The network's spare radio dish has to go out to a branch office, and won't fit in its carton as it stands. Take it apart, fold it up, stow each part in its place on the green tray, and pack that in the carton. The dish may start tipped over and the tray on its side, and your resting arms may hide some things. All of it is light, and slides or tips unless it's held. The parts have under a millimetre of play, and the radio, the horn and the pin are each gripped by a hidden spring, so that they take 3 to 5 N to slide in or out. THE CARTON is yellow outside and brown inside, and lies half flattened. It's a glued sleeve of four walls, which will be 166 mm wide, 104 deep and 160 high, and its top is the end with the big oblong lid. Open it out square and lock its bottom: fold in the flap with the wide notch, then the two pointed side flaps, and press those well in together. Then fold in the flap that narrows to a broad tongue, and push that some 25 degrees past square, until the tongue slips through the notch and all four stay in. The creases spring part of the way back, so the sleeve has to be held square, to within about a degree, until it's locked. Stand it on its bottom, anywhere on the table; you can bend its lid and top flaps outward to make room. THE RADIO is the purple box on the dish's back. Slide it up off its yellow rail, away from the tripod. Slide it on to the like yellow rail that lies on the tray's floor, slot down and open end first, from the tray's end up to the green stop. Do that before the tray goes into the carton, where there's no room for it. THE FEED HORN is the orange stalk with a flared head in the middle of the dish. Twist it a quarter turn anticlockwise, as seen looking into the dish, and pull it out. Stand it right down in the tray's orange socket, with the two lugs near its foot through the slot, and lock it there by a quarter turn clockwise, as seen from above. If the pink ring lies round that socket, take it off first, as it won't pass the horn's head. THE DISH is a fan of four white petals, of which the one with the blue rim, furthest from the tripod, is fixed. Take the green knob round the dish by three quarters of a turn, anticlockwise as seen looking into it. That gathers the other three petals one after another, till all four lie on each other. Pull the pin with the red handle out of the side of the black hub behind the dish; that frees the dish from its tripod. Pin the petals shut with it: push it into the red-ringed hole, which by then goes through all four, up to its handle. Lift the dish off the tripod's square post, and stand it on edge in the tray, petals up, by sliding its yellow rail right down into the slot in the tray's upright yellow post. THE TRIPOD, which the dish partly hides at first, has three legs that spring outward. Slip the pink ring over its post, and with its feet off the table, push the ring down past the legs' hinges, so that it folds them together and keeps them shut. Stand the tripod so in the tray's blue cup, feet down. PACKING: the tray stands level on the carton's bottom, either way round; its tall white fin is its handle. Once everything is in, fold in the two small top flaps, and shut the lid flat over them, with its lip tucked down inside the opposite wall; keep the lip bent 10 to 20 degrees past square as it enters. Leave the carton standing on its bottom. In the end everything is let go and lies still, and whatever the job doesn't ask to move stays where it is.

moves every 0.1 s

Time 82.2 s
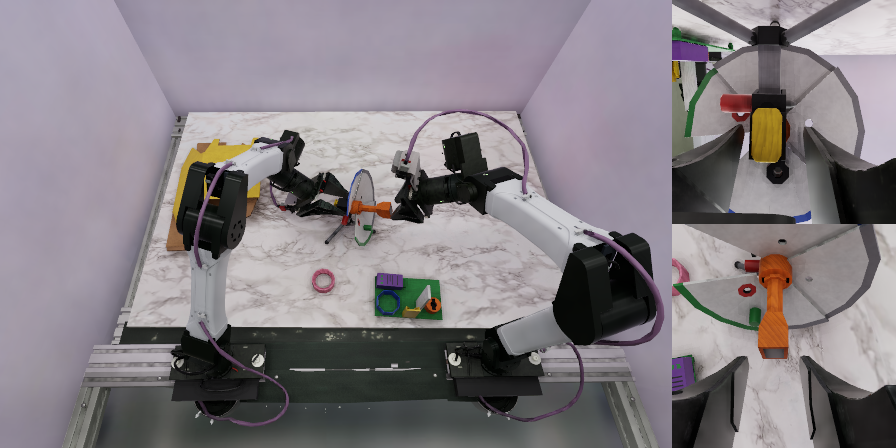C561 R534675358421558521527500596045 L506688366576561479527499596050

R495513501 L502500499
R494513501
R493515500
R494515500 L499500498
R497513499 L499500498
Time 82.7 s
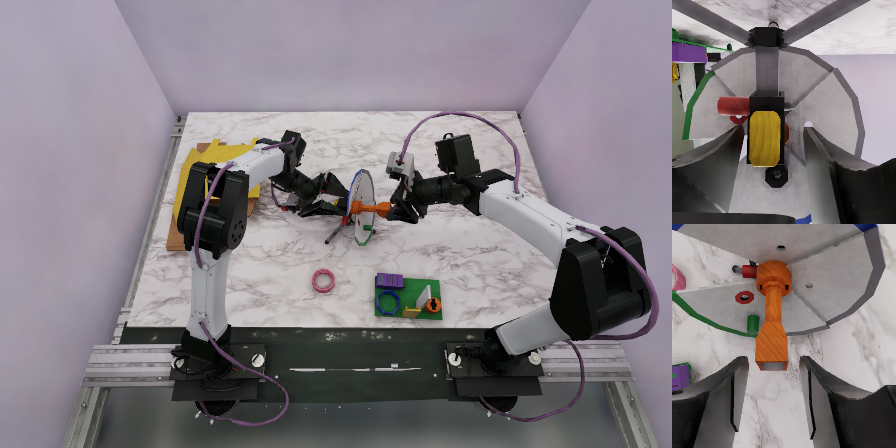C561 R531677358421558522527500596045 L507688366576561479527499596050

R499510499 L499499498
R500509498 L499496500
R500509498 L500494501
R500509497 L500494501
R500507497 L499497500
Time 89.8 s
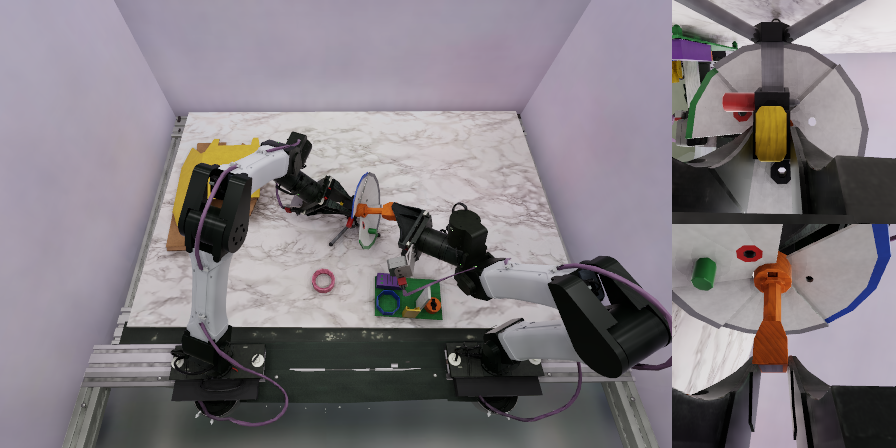C561 R535678356421529554470405507024 L510687363576561477530498595026

R512494499 L491500507500497500490
R512493500 L489501508501496500490
R512493500501503500490 L489501509501496500490
R511493501502503500490 L488501509501496500490
R510494502502504500490 L487501510501496501490
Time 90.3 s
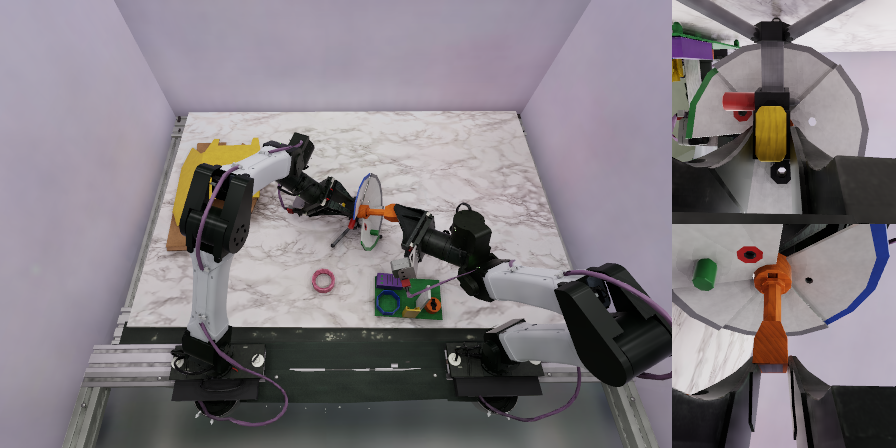C561 R536678355420529553470405507024 L511687363576561477531499595026

R510494503502504500490 L486501510501496501490
R510494503502504500490 L486501511501496501490
R510494503502504500490 L486501510501496501490
R510494503502504500490 L486501511501496501490
R509494503502504500490 L486501510501496501490
R504495504502504500490 L486501511501496501490
R499497505502504500490 L486501511501496501490
R499497505502504500490 L486501511501496501490
R497497507502504500490 L486501510501496501490
R495498507501504501490 L488500509501496500490
R493498507501503501490 L489500508501497500490
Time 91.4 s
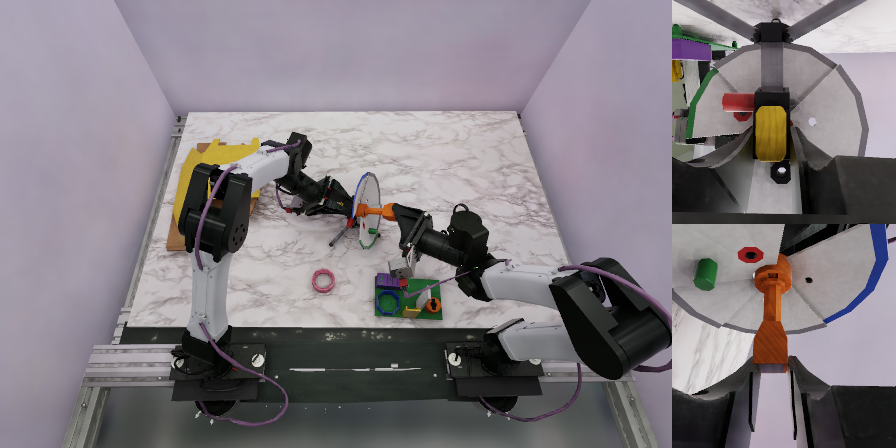C561 R535678356421528554470405506024 L510687364576561478529499596026

R494498506500503501490 L491500507
R494499506499503500490 L493500505
R493500505499503500490 L495500504
R491501506 L495500503
R492501505 L496500502
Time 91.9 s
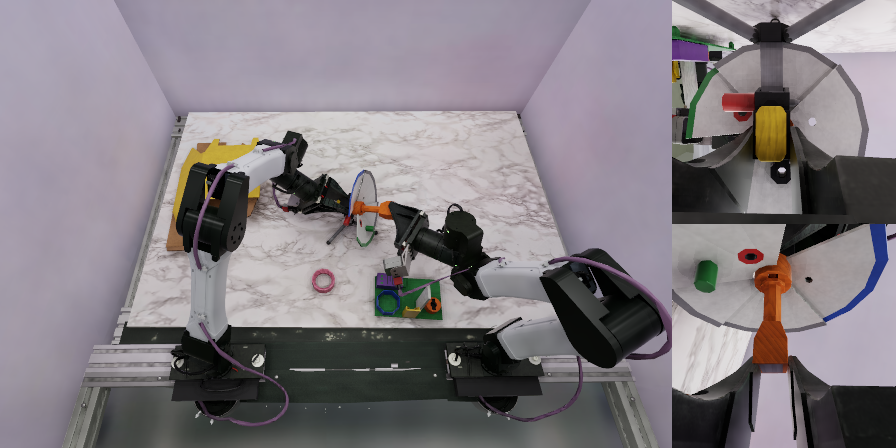C561 R532679357421527556470405504024 L508687365576561480527498596026

R494501504 L498500501
R496501502497501500490
R497501502497501500490
R497501502497501500490
R497501502497501500490
R497500502
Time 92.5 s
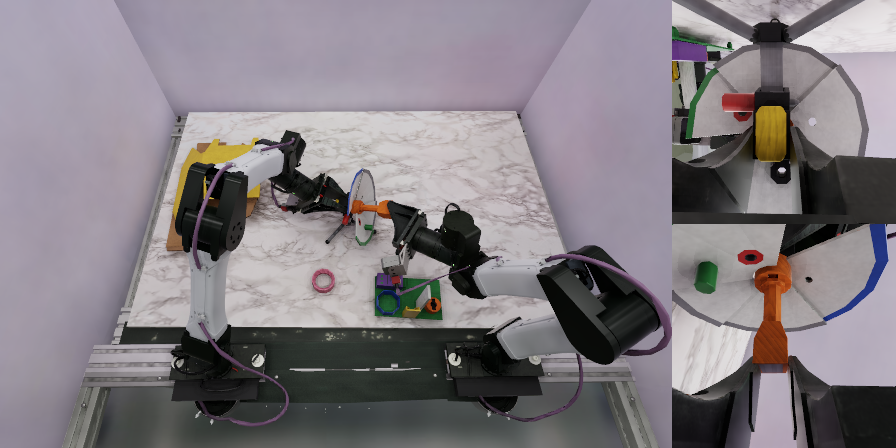C561 R532679358422527556470405504024 L507687366577561480527498596026

R498501501 L501500498
L502500498
L502500497
L503500497
L502500497
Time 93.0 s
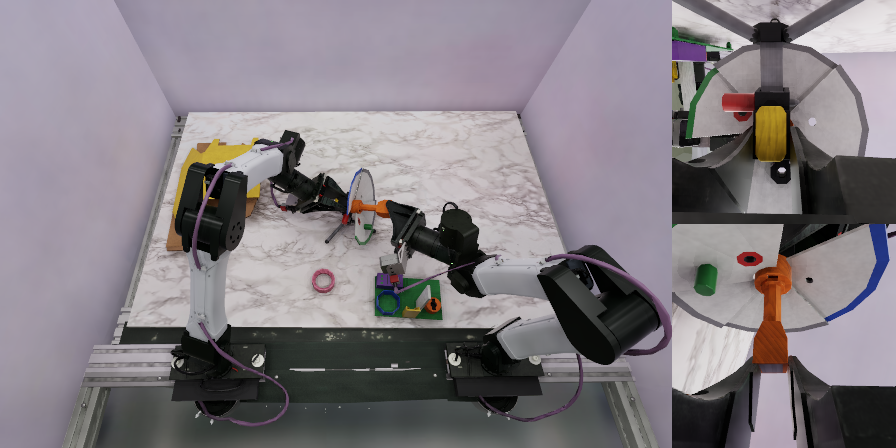C561 R531679358422528556470405506024 L507687366577561480526498596026

R503500500 L502500498
R506499500
R509498499
R512498498
R514497496
R515496495
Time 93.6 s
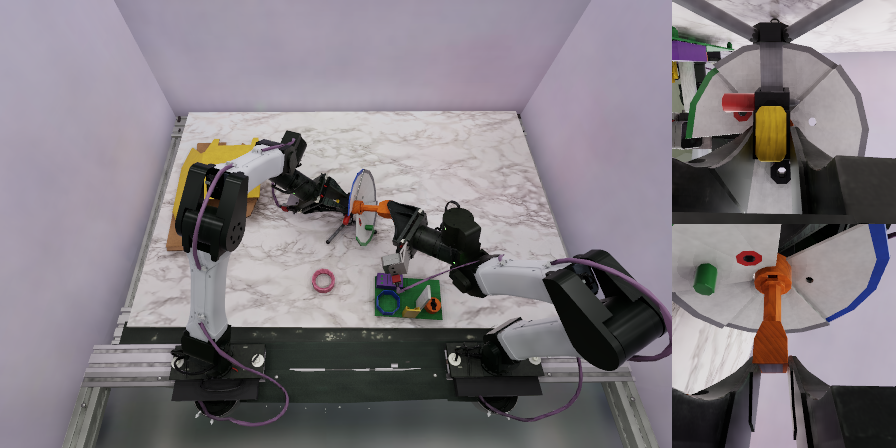C561 R532678358422529555470405508024 L508687366577561480527497596026

R514496496
R515496496
R515496496503501500490 L497500500
R514496496504501500490 L498500500
R513496497504501500490 L498500500
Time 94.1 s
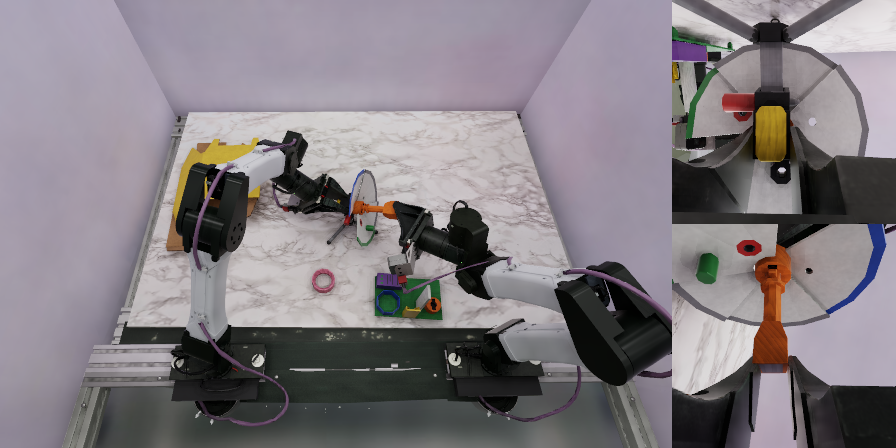C561 R535678357422530555471405509024 L508687365576561480527497596026

R512496497504500500490 L498500500
R511497498504500500490 L498500500
R509497498504500499490 L498500500
R508497499504501499490 L498500500
R508497500504501499490
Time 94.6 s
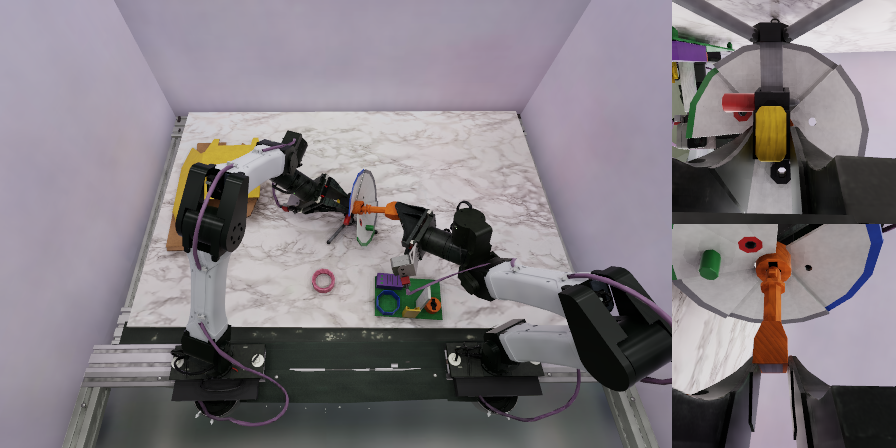C561 R536677356421530554471405510024 L508687366577561480527497596026

R508497500504501499490
R508496501505501500490
R507495502505502500490
R504494502504501500490
R501492503504501501490
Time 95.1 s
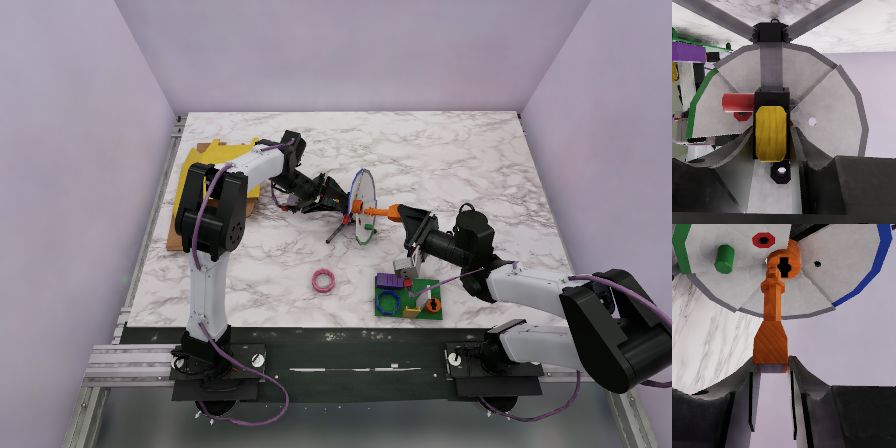C561 R538678355422530555470405509024 L507687366577561481526497596026

R501492503504501501490
R501495503
R501498502
hold
R501503500
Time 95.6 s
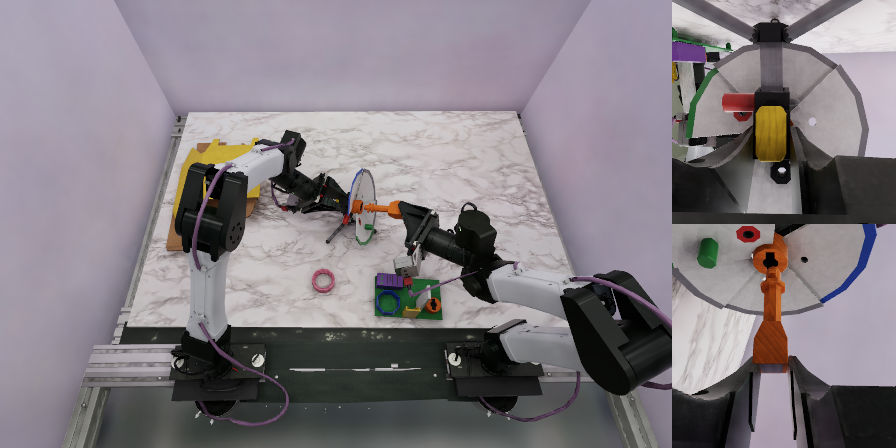C561 R538676356422527556471405505024 L507687366577561481526497596026

R501503500
R501503500
R501502500
R500502500
hold
R500502500
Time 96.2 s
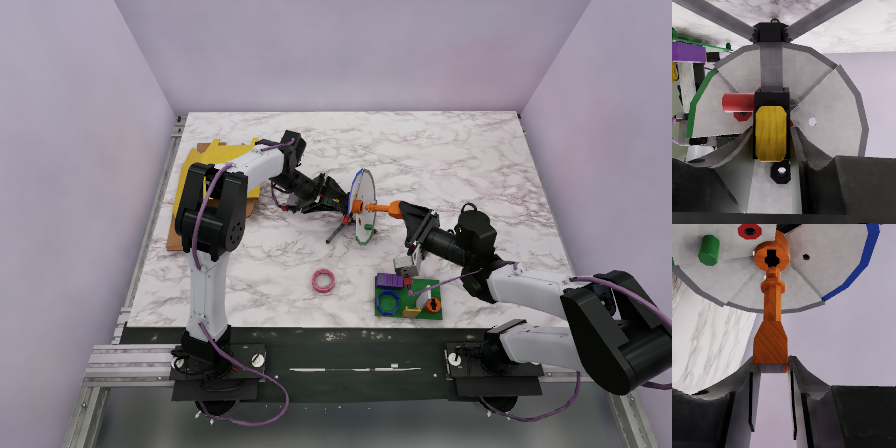C561 R538676356422527557470405505024 L507687366577561481526497596026

R499502499
R499502499
R499502499
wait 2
R501503499495500499490
R502503499491500498490
R505505496482502499490
R506501495477504502490
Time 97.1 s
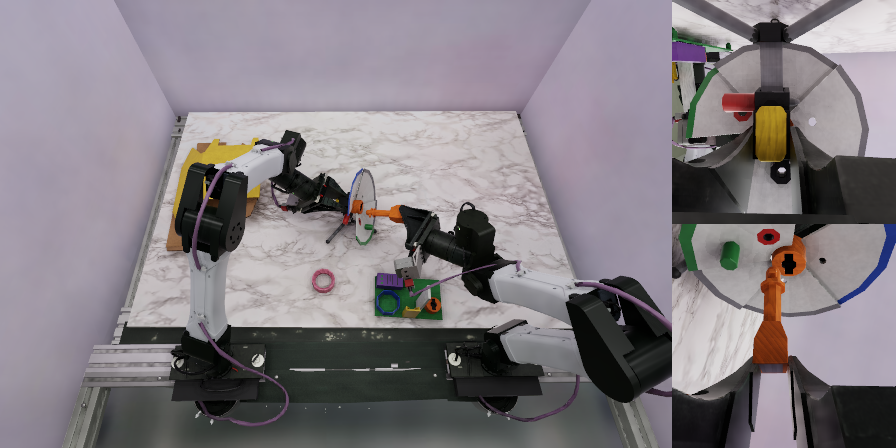C561 R539679355424534555469406515024 L507687366577561481526497596026

R512500490468509505490
R518505483459513506490
R523507476452516507490
R526506472450519507490
R526506469449521507490
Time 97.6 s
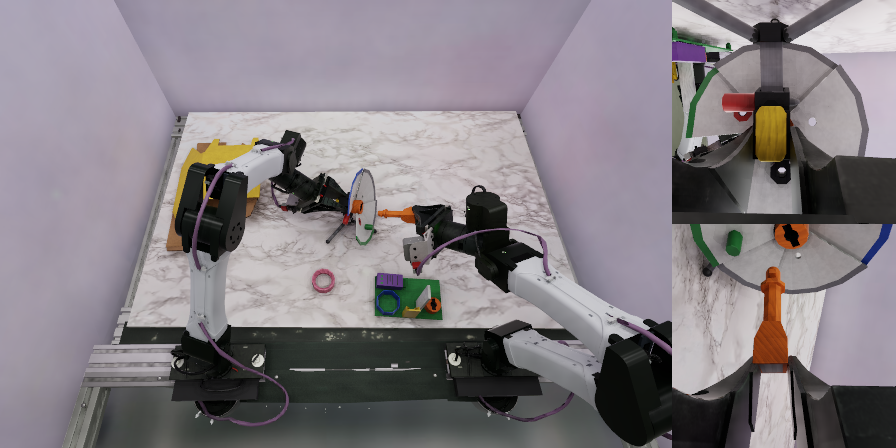C561 R546676352430550551482419555024 L507687366577561481526497596026

R525507465449522507490
R525507463450524506490
R525505462452526505490
R523504462453528504490
R523504463453530502490
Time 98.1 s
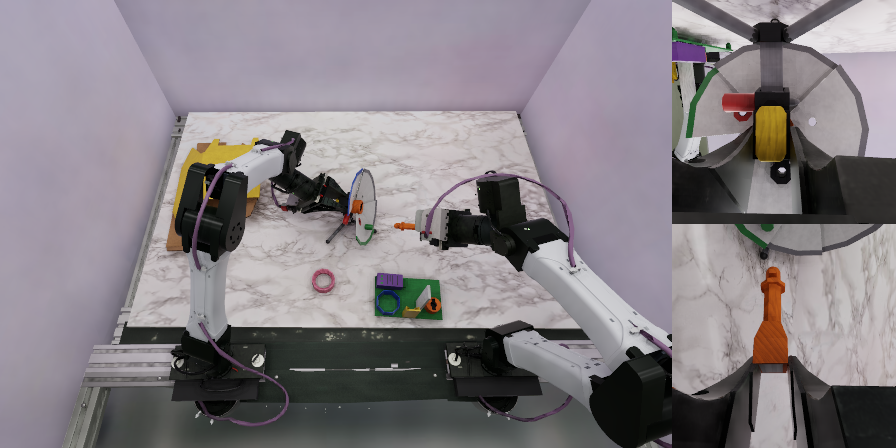C561 R555676344440569540509457590024 L507687366577561481526497596026

R523505463454532500490
R523504463455534498490
R521502461457535496490
R520500461458536494490
R518498461460538492490
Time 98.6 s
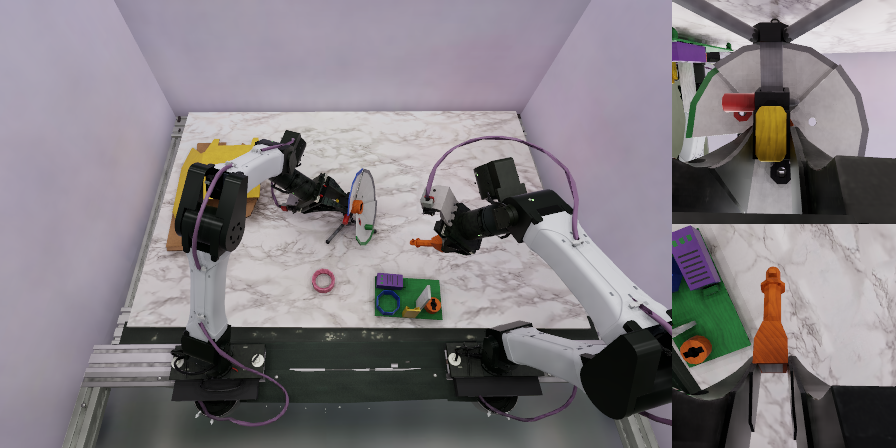C561 R561677334454586522544500590024 L507687366576561481527497596026

R516497461461539491490
R513496460463540489490
R510495460464540487490
R506493461467539485490
R502492463469537484490
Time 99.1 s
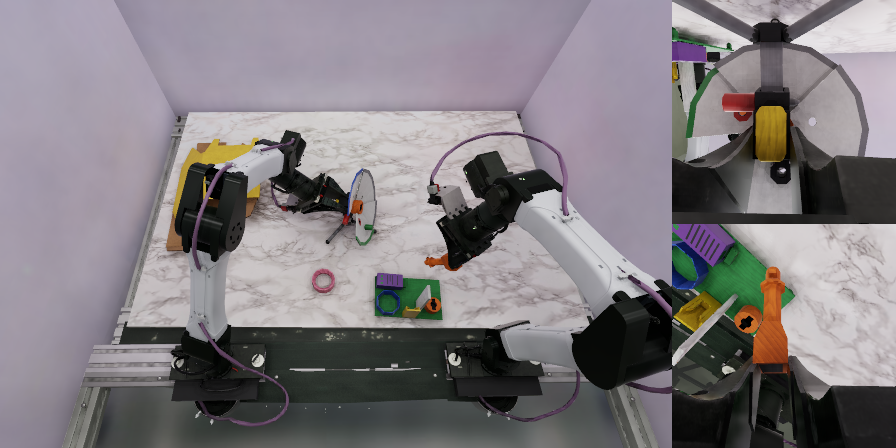C561 R565677324472596503580522556024 L507687366576561481527497596026

R499491464471535483490
R497490464473534482490
R493489464475532480490
R491488463476531479490
R490488466479528480490
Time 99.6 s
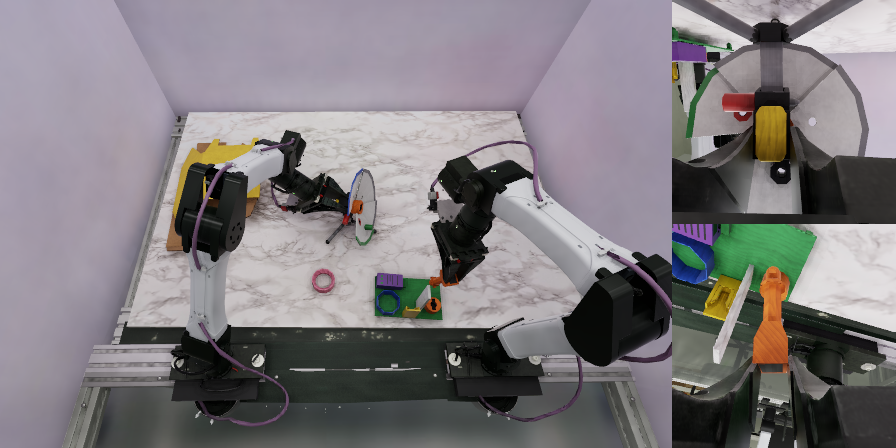C561 R560676315488598483597515518024 L507687366576561481527497596026

R491488469482526481490
R495492475486521484490
R497495480489515488490
R501501486492510491490
R503506489493506493490
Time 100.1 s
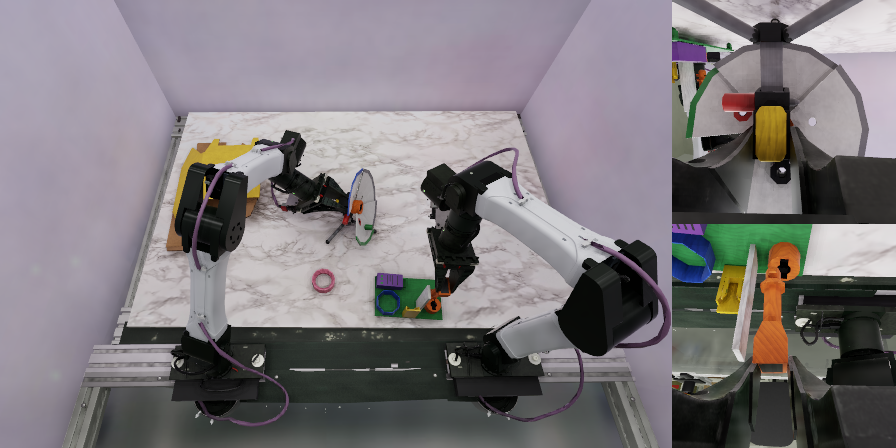C561 R557676310495597474600504497024 L507687366576561481527497596026

R505506489494503495490
R505504490495501496490
R505500491496500497490
R504498492496500497490
R505497491495500497490
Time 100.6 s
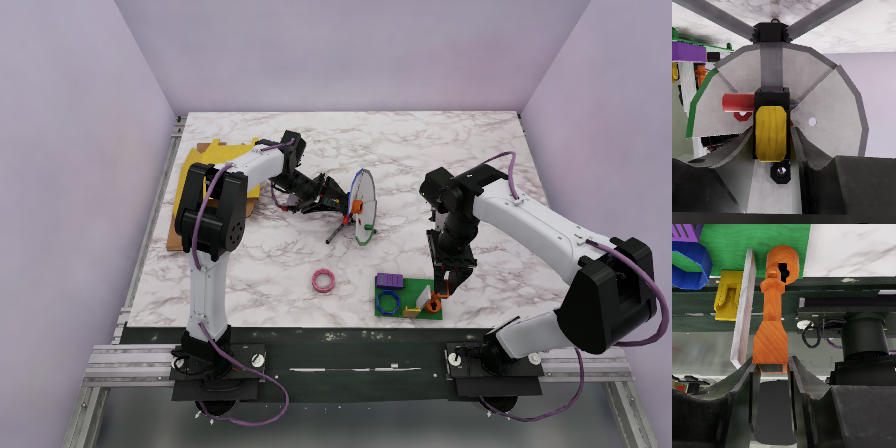C561 R557678310496596474600503495024 L507687366576561481527497596026

R505497490495500497490
R505497490495499497490
R505497491496499497490
R504498493496499497490
R503499495498500498490
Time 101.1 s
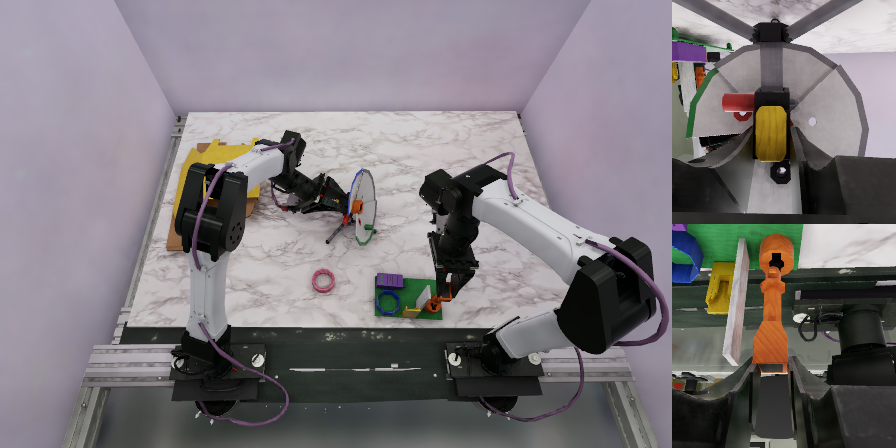C561 R558678308498595470600500495024 L507687366576561481527497596026

R501500498
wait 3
R500502502
R501505504
R501505504
R500505504
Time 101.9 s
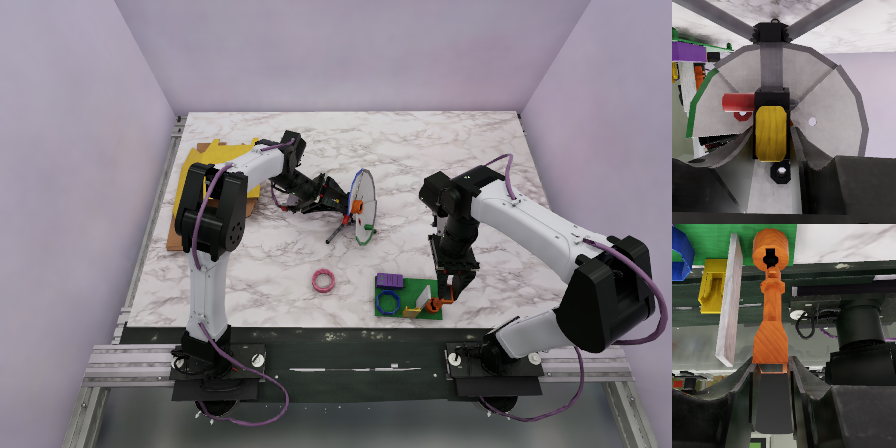C561 R558678307500595469600499495024 L507687366576561481527497596026

R499504505
R499503505
R499503505
R499503505
R499503505
R499502504
R500501503
